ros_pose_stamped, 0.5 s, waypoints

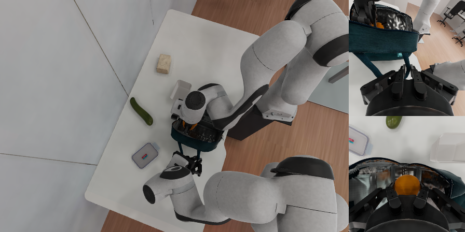R 364 29 97, 0 0 -100, -4 -100 0, 63. L 275 189 126, -40 -59 -70, -91 24 32, 15. Camera 339 310 1171, 10 -26 -96, -94 -34 0
right_pose: {position: {x: 0.3636, y: 0.0294, z: 0.0969}, orientation: {x: 1.000, y: -0.018, z: 0.000, w: 0.002}}
right_gripper: {position: 0.0629}
left_pose: {position: {x: 0.2751, y: 0.1891, z: 0.1255}, orientation: {x: 0.607, y: -0.694, z: 0.097, w: 0.375}}
left_gripper: {position: 0.0145}

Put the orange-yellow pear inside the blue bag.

right_pose: {position: {x: 0.3629, y: 0.0301, z: 0.0957}, orientation: {x: 1.000, y: -0.018, z: -0.002, w: 0.001}}
right_gripper: {position: 0.0232}
left_pose: {position: {x: 0.2752, y: 0.1892, z: 0.1255}, orientation: {x: 0.607, y: -0.694, z: 0.097, w: 0.375}}
left_gripper: {position: 0.0000}
